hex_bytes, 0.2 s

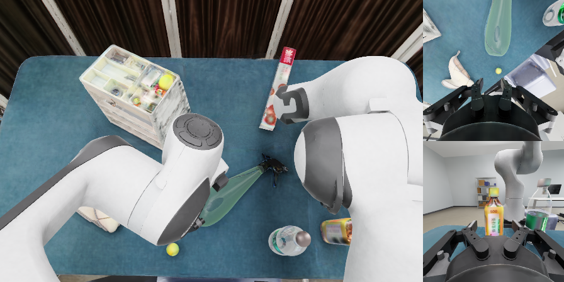R 336 736 113, 10 5 -99, -100 0 -10, 85. L -79 672 78, -19 95 -23, 67 -4 -74, 45. Camera 855, 0 93 36, 100 -1 0

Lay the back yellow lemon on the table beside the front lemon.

80080080080080080000092965C5F37588DB73C772
